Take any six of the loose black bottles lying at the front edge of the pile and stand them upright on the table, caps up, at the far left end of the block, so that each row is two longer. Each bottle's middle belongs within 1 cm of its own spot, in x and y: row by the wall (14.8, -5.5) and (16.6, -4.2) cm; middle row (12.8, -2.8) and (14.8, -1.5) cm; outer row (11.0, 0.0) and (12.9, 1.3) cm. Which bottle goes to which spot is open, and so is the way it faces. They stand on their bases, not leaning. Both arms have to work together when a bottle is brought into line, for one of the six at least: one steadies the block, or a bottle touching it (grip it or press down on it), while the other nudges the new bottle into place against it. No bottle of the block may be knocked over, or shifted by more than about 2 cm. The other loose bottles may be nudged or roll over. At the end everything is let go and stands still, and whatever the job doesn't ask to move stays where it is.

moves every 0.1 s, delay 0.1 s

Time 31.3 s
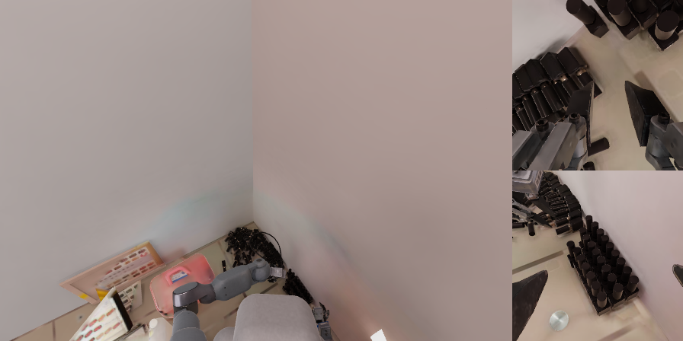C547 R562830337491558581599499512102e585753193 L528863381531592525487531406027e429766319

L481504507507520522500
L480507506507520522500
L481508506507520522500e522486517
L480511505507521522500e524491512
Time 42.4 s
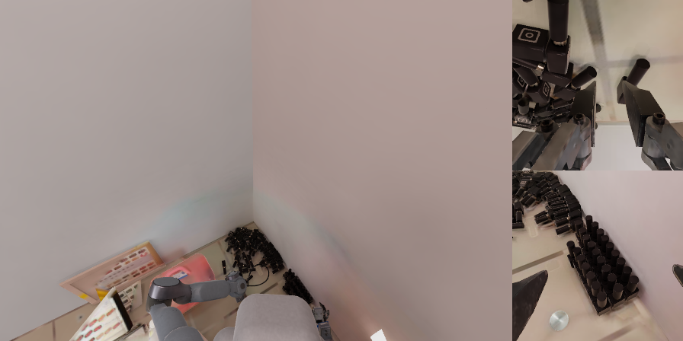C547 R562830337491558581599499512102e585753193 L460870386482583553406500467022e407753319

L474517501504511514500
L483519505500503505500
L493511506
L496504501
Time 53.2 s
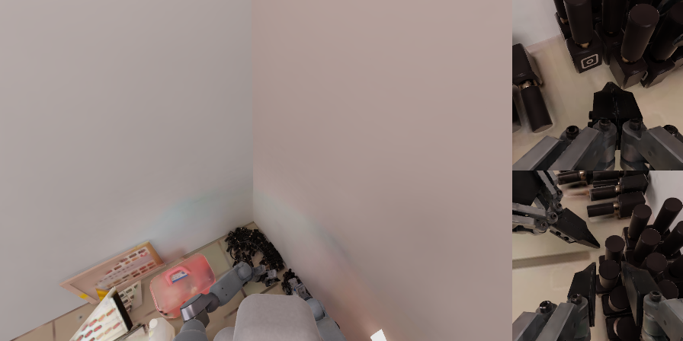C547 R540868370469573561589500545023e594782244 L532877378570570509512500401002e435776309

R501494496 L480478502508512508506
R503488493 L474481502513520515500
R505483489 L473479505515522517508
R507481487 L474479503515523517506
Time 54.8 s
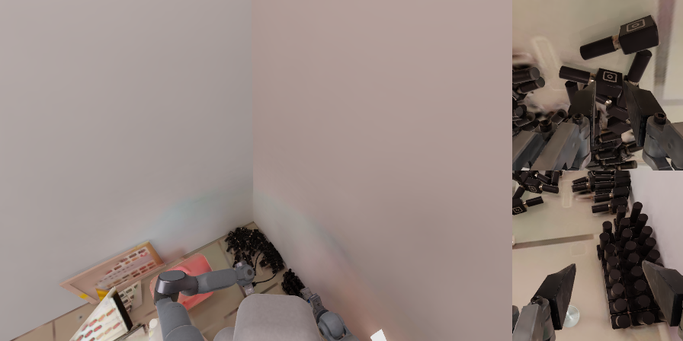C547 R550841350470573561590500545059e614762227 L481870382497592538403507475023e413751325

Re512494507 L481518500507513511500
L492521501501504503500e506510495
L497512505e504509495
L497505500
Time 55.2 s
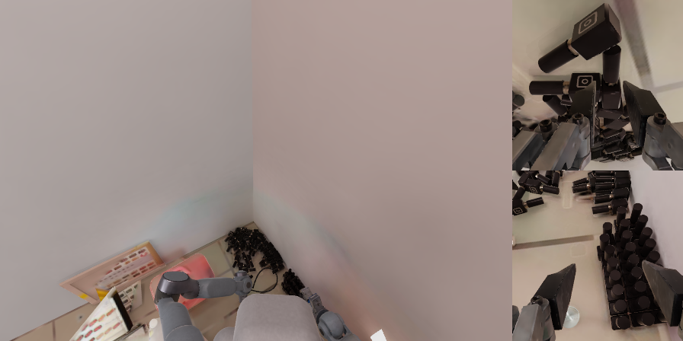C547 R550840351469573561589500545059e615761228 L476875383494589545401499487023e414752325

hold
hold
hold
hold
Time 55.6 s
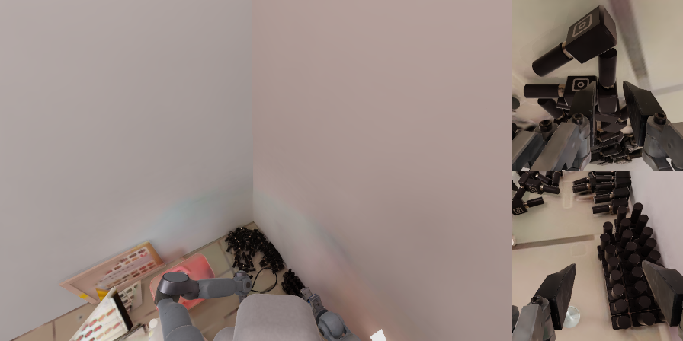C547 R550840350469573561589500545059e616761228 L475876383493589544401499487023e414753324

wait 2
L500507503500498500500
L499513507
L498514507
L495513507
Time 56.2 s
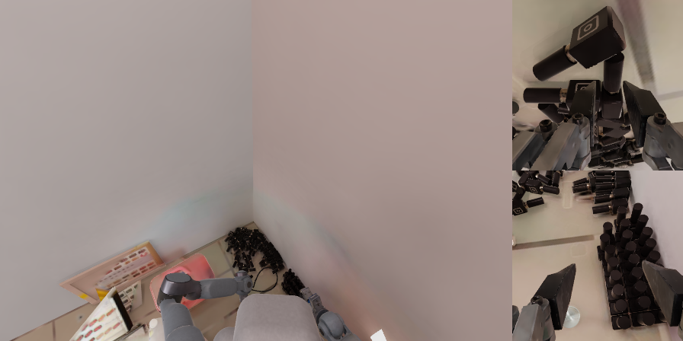C547 R550840350469573561589500545059e616761228 L476879384493589544401500486023e416755324

L497512506
L497512506
L498507503500499500488
L499503501500499500488
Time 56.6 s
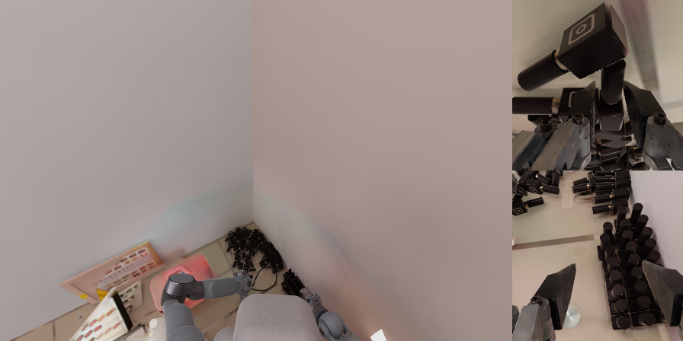C547 R550840350469573561589500545059e616761228 L475884387493589544401499486022e419757324

L500500501500499500489
L500500501500499500494
L499500501500500500494
L499500500500500500494
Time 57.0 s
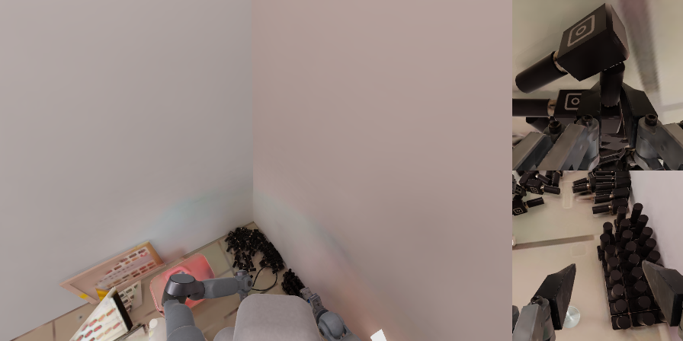C547 R550840350469573561589500545059e616761228 L475884387493589544401499485015e419756324

hold
L502486501
L505472501
L513467502498494493490
L518470500495489487490
L517472501493484482490
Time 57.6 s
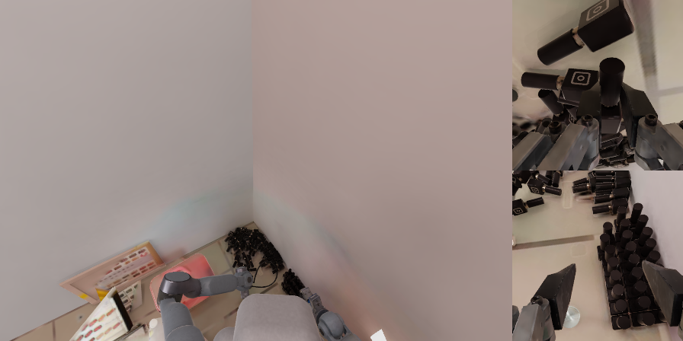C547 R550840350469573561589500545059e616761228 L478874386496592539403507476015e414753324

L519473501492482479490
L518475501491481479490
L519477499491481479490
L520480500491481479490e486508482
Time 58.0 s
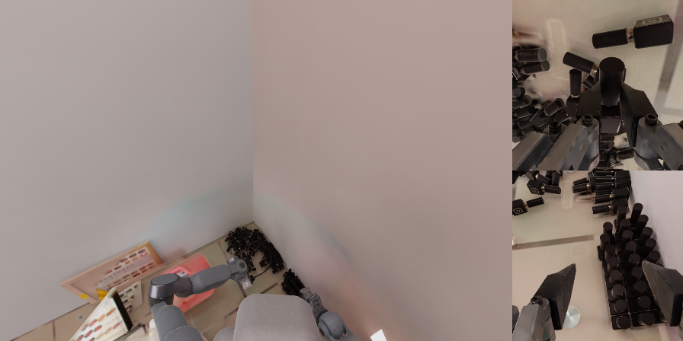C547 R550840350469573561589500545059e616761228 L485865385513595529417527451015e407752320

L520483499491480479490e489511480
L521487498491480479490
L521490498491481479490
L523495497490481479490
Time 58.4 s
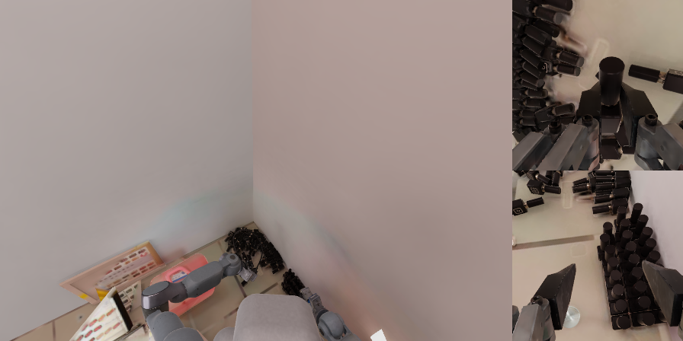C547 R550840350469573561589500545059e616761228 L494859384536590524446541426015e404756313

L522499497490480479490
L524502496491480480490
L525504495490481480490
L527505495490481479490
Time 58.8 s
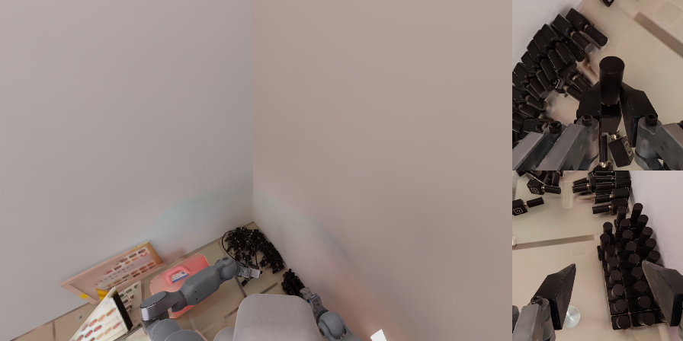C547 R550840350469573561589500545059e616761228 L506858382558578526488539409015e405764303

L525505496490480479490
L525506494490480479490
L526506495490481480490
L526507494490481480490
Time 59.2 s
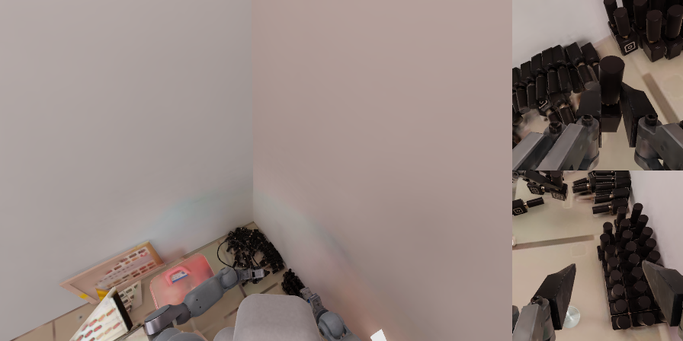C547 R550840350469573561589500545059e616761228 L518859381571561535525524406015e411773293

L525506495490480479490e527526468
L522510495491483482490e529523472
L521513497492486485490
L518517501496492492490
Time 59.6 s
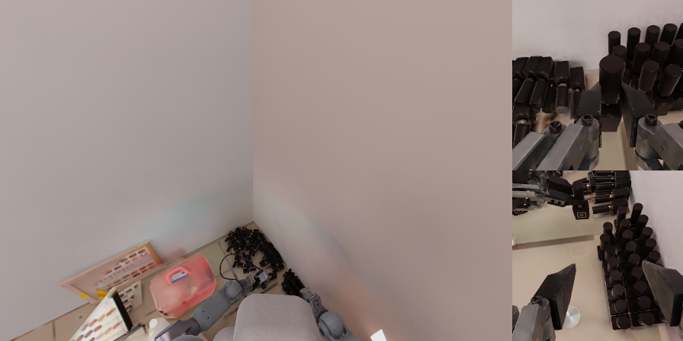C547 R550840350469573561589500545059e616761228 L527861380576547545549505413015e420781285

L516521501499498499490
L515522503
L516520505
L509513503
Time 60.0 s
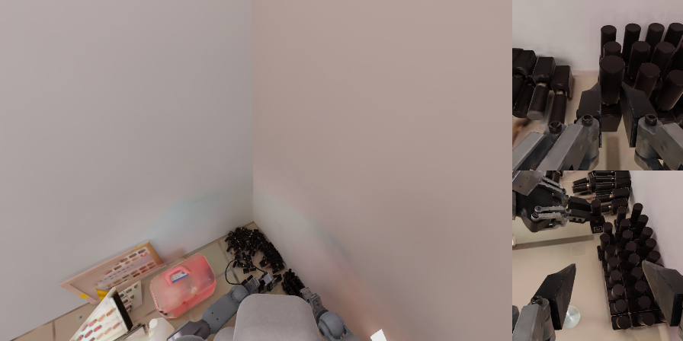C547 R550840350469573561589500545059e616761228 L535869380575545547553501415015e430784285

L501506502
L499500502
L501498501
L501498501
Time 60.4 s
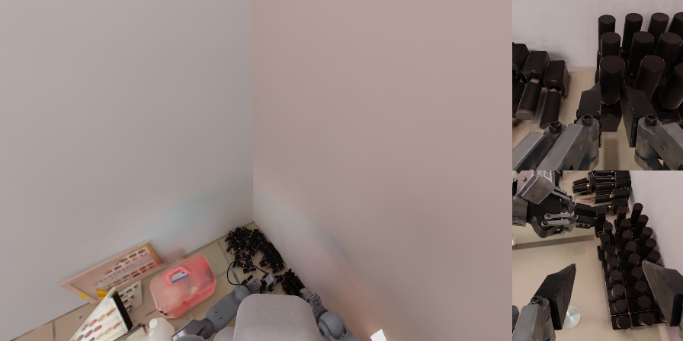C547 R550840350469573561589500545059e616761228 L536872381575546547553501415015e433785287

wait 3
L503501500
L506504499499499501490
L505505499
L503505499
L499505500
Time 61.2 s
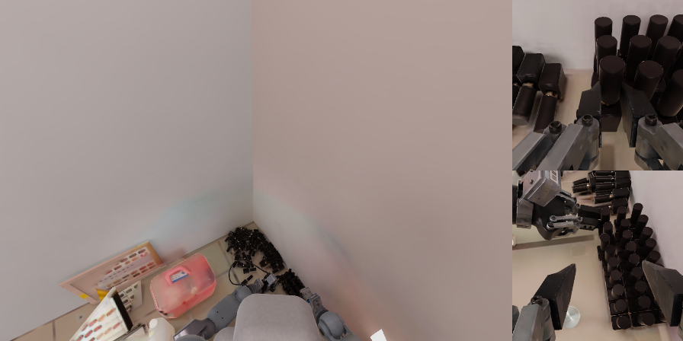C547 R550840350469573561589500545059e616761228 L537873381574547548554501416015e435785287

L499504499
L501502499500500500514e498498505
L501501499500501500507e498498505
hold
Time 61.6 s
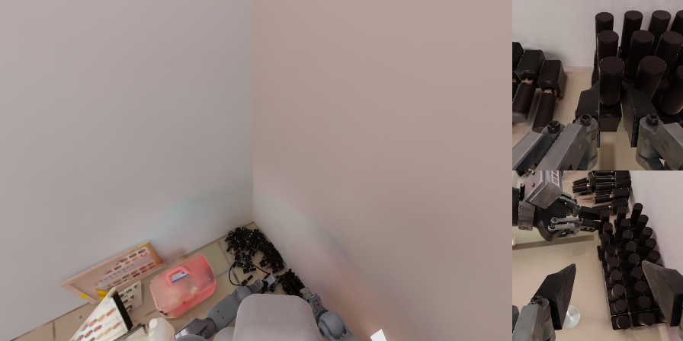C547 R550840350469573561589500545059e616761228 L538873381575546548554501416019e435785288

L498502500
L498502500
hold
L495496497
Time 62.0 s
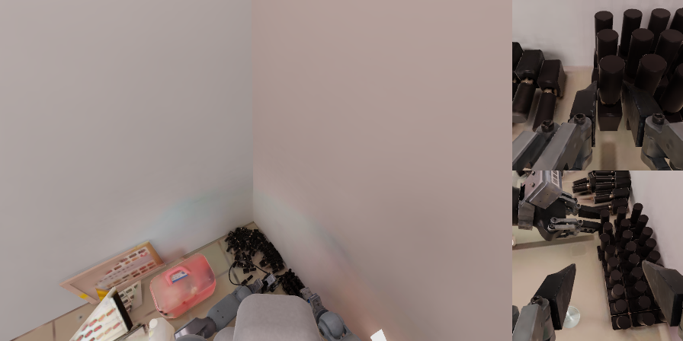C547 R550840350469573561589500545059e616761228 L537874381575547547553501415022e434785288

L491490494
L489486492
L490482492
L487470490500500499515
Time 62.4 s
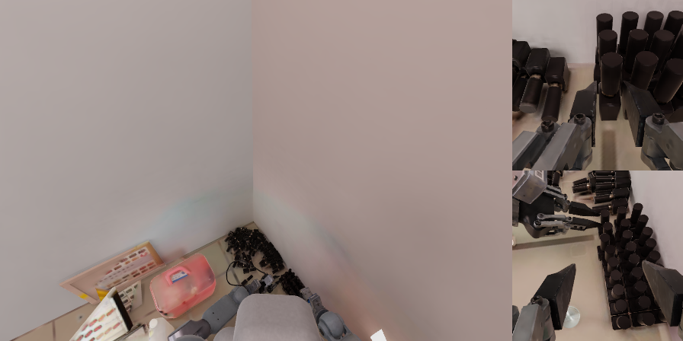C547 R550840350469573561589500545059e616761228 L533869378575547547553501415022e426783284

L483460488500500500515
L483454487501500499524
L485452486501500498516
L492471491500500499509
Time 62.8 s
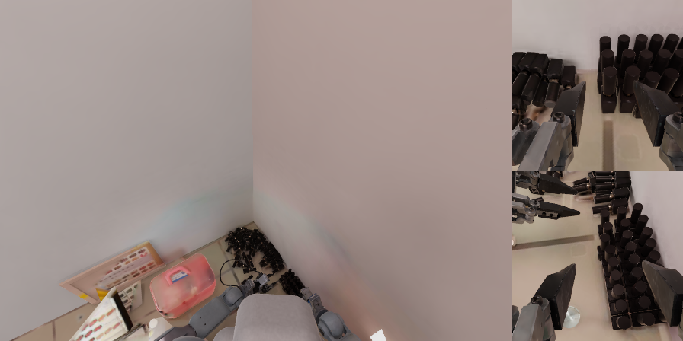C547 R550840350469573561589500545059e616761228 L525856374574548548554501416044e415780279

L500488497
L503498498
hold
hold
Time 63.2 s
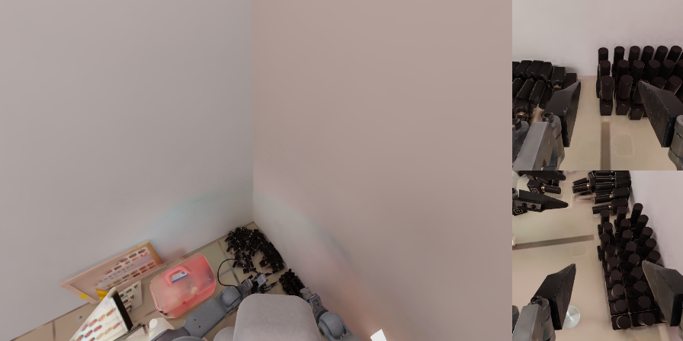C547 R550840350469573561589500545059e616761228 L524851372574547548553501416049e411778277

hold
hold
hold
hold
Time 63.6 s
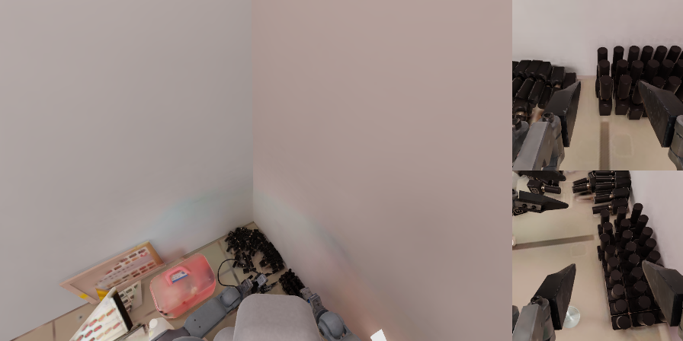C547 R550840350469573561589500545059e616761228 L524851372574547548554501416049e411778277

hold
hold
hold
hold
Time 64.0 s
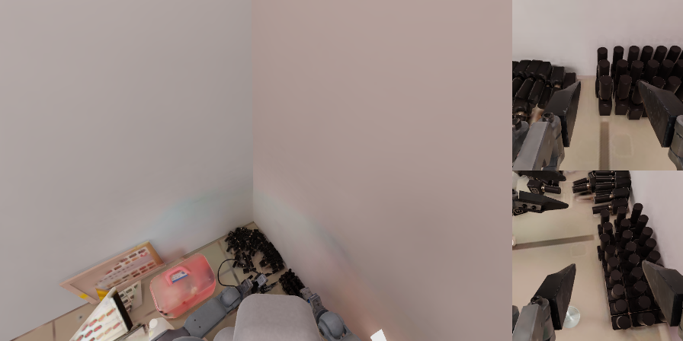C547 R550840350469573561589500545059e616761228 L524851372574547548554501416049e411778277

hold
hold
hold
hold
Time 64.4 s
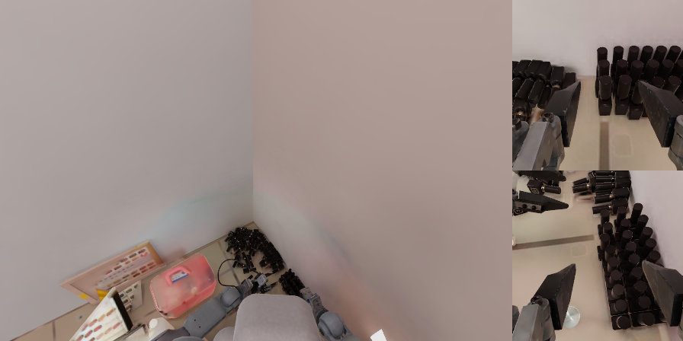C547 R550840350469573561589500545059e616761228 L524851372574547548554501416049e411778277

done
